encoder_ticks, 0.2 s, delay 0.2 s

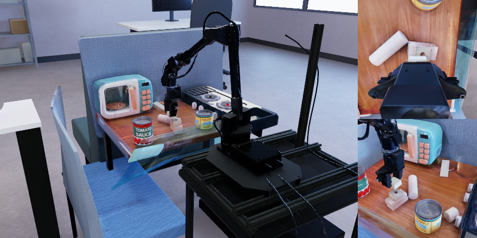R joints 13 7 28 1 54 107, 277 72 75, -1 0 -100, -100 9 1, 29. Camera -681 590 503, 80 -46 -39, -50 -87 0
2197,2131,2370,2061,2666,3269,29

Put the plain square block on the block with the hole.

2175,2104,2424,2058,2631,3326,0
